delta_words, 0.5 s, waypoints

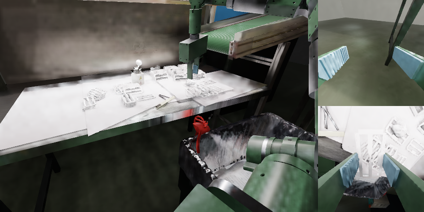R 153 220 663, 9 99 9, 64 -12 76, 43. L -561 633 -43, -65 35 68, 72 -3 70, 86. Base. Head -44 30. Camera 329, 0 50 86, 100 0 0

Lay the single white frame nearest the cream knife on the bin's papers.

R right 166 down 11 near 65 tipaway 4 cw 4 tipright 6 close 14 L right 0 tipaway 0 B500500500 E500500
